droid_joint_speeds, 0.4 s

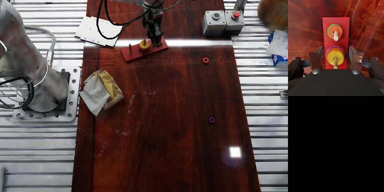R joints -20 -35 51 135 -55 56 54, 384 205 56, 0 0 -100, 36 -93 0, 54. Camera 360 -353 847, -1 38 -93, 100 0 0

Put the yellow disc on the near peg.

[-0.04, 0.06, 0.01, 0.10, -0.02, 0.05, 0.02, 0.42]
